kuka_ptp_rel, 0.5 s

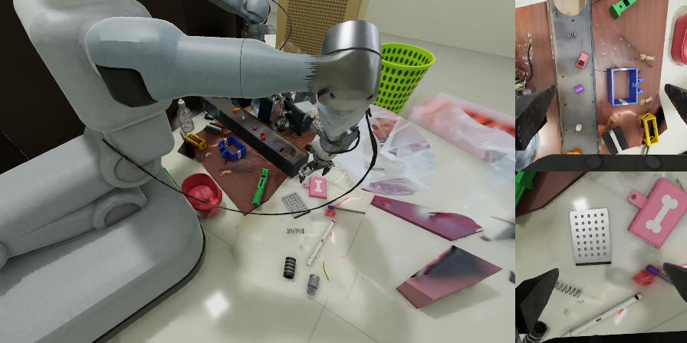R joints 29 45 -109 78 52 -19 -36, 464 -304 162, 0 16 -99, 96 -26 -4, 101. L joints -44 -68 109 -66 -65 17 63, 531 108 341, -19 -26 -94, -98 0 20, 101. Camera -97 -660 893, 43 53 -74, 77 -63 0

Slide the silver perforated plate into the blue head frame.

R: PTP_REL {A1 -10.58, A2 0.61, A3 2.74, A4 -3.31, A5 -1.37, A6 6.39, A7 7.87}
R: GRIP(95.9)
